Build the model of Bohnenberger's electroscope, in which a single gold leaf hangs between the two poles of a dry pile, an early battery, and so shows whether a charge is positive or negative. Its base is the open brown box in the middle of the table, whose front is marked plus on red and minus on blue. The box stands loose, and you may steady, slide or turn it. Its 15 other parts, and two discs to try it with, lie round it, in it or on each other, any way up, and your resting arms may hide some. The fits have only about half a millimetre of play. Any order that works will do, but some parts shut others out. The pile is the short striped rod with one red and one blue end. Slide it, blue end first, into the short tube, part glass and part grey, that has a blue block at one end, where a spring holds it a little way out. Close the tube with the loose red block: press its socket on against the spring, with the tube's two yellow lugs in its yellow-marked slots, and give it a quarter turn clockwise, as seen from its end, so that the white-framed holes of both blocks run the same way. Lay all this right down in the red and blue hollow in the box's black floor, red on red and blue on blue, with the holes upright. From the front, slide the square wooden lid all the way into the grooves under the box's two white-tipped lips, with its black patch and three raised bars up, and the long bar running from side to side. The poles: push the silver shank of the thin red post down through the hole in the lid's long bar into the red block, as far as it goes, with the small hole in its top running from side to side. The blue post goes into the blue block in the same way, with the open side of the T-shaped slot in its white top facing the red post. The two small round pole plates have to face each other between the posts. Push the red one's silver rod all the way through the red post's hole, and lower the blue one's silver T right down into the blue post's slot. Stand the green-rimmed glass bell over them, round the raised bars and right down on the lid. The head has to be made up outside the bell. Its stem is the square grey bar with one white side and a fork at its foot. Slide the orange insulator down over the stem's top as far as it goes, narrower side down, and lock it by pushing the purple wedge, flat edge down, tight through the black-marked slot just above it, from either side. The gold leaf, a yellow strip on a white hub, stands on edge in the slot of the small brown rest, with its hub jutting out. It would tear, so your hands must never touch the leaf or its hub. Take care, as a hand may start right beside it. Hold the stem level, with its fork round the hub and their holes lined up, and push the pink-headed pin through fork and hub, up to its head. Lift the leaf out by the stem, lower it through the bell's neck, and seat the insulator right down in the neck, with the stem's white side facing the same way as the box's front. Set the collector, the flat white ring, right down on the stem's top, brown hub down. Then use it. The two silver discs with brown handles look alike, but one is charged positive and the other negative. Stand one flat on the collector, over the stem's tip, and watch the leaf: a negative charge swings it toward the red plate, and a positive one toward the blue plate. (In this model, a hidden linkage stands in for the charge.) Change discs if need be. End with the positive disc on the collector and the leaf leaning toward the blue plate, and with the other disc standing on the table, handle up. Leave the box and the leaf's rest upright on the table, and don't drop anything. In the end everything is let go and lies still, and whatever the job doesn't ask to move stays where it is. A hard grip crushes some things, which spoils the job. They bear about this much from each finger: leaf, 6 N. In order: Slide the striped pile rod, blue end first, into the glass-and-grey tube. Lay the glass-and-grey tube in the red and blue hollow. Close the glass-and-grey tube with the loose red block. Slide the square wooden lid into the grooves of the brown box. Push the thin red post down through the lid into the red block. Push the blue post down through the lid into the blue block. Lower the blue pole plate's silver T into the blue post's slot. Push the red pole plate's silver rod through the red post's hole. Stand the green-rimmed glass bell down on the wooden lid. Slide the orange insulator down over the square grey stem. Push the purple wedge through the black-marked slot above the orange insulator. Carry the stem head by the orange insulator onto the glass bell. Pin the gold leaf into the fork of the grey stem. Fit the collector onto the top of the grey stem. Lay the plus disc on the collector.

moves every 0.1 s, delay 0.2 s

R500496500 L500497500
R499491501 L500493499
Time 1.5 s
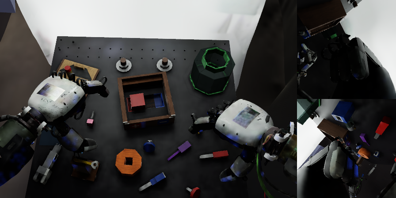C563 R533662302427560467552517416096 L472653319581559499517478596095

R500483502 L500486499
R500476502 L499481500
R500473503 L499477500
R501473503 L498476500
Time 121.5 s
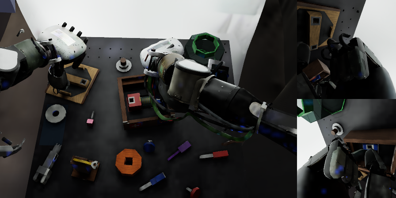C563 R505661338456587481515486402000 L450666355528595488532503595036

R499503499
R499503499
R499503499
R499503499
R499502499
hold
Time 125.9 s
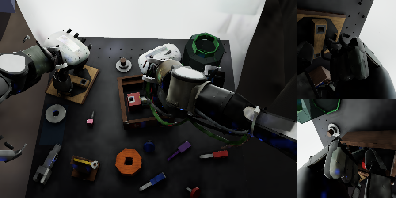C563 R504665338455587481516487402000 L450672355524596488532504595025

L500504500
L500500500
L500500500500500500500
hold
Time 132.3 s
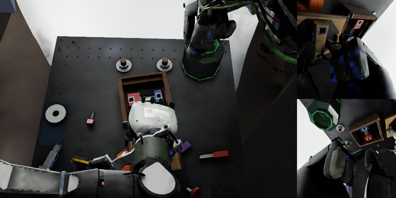C563 R519626340431562463504452412000 L504661305531595503485502599018

L501502506
L501500506
L501498505
L502497503
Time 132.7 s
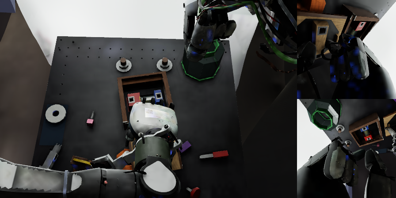C563 R519626340431562463504452412000 L504664305530595502484503599018

L502496503
L502496503
L501497503
L501498502
L501498502
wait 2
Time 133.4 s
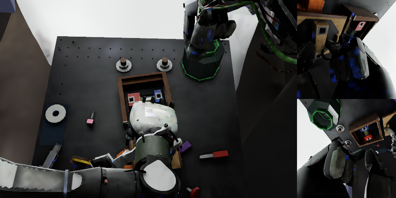C563 R519626340431562463504452412000 L504663306531595502484503599018

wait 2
L499500501500499501490
L499500503500499502490
L499500504500499503490
L498500504500499503490
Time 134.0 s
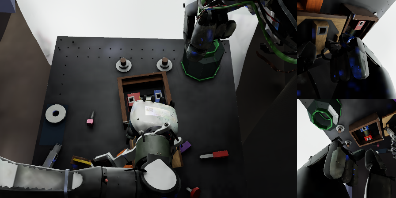C563 R519626340431562463504452412000 L504663307531595503484502599018

L499500502
hold
hold
hold
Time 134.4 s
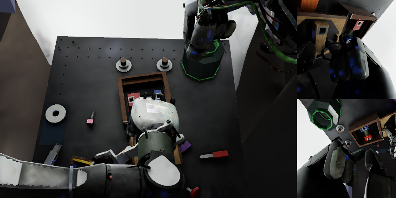C563 R519626340431562463504452412000 L504663308528596503483502599018

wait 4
L499500502
L498500504
L498500505
L498500505
L498501505
L498501505
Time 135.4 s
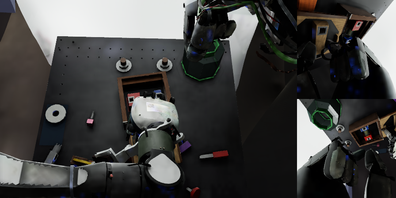C563 R519626340431562463504452412000 L504663309528596503483502599018

L498500503
L498500502
L498500501
hold
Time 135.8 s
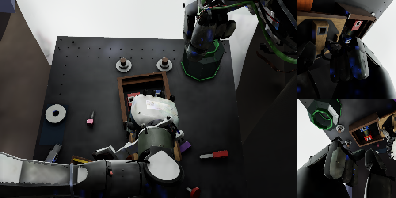C563 R519626340431562463504452412000 L504663310528596503483502599018

hold
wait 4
L500501502
L499501505
L498500507
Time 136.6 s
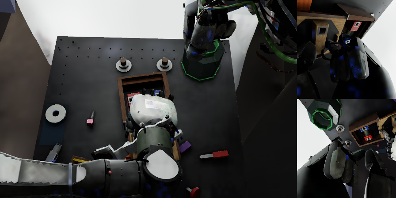C563 R519626340431562463504452412000 L503663310528596503483502598018

L498500508
L498500508
L498500508
L498500505
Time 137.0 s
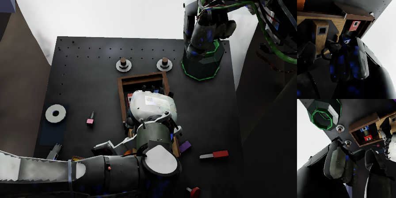C563 R519626340431562463504452412000 L503663312528596503483501599018

L499500503
hold
hold
hold
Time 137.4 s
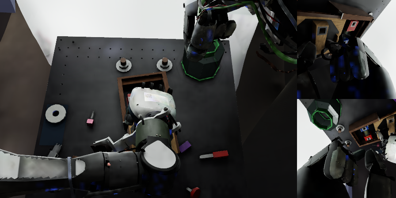C563 R519626340431562463504452412000 L503663314528596504483501599018

hold
L499499503
L499500506499500500490
L498500507
L498500507499500500490
L498500507
L498500507499501500490
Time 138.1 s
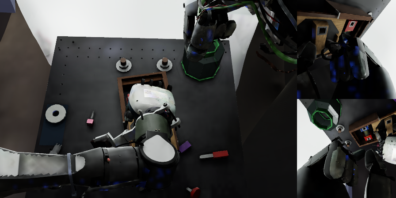C563 R519626340431562463504452412000 L502663316528596503483502599018

L498500507
L498500508
L498500506
L498500506
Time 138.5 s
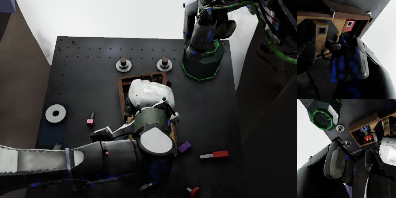C563 R519626340431562463504452412000 L502663318527596501484503599018

L499500506
L499500505
L498500506
L499500507
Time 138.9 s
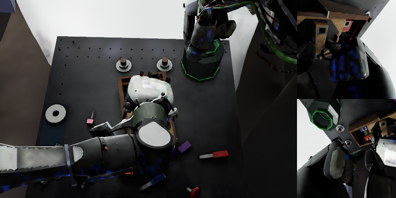C563 R519626340431562463504452412000 L501663321528596501484503599018

L499500505
L499501505
L499501506
L499500505
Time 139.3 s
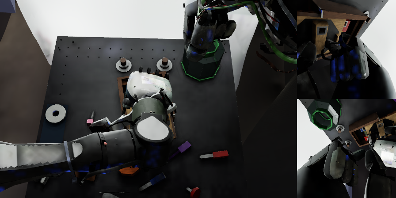C563 R519626340431562463504452412000 L501663323528596501484503599018

L498500505
L498501506
L499501506
L499501506500499500514
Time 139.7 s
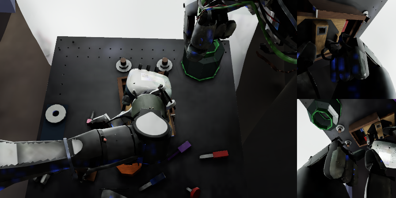C563 R519626340431562463504452412000 L501663325528596501485503599018

L498501506500499500513
L498500506500500500510
L498501506500500500506
L499501506500500500505
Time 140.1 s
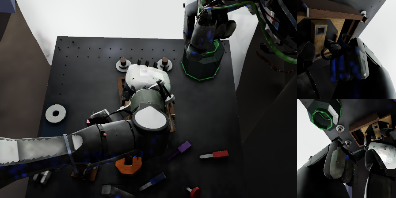C563 R519626340431562463504452412000 L500663328528596502484503599020

L499502505
L498502505
L498502506
L498503505
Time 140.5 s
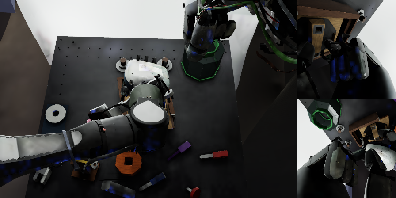C563 R519626340431562463504452412000 L500662330528596503484502599021

L498503505
L498503506
L498503505
L497503505
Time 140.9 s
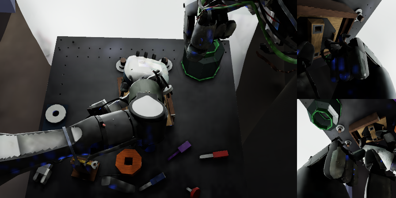C563 R519626340431562463504452412000 L500662333528596503484502599022

L497504505
L498504504
L498504505
L498504505
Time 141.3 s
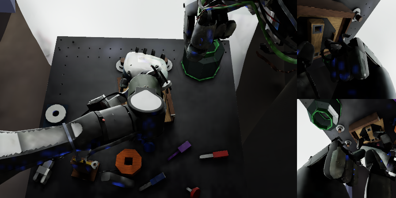C563 R519626340431562463504452412000 L499662335528596503484502599022

L497504504
L497504505
L497504505
L497504505
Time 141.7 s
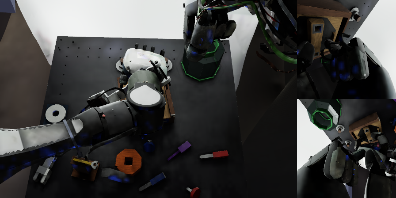C563 R519626340431562463504452412000 L499662337528596503484502599022

L497504504
L497504505
L497504505
L500500500
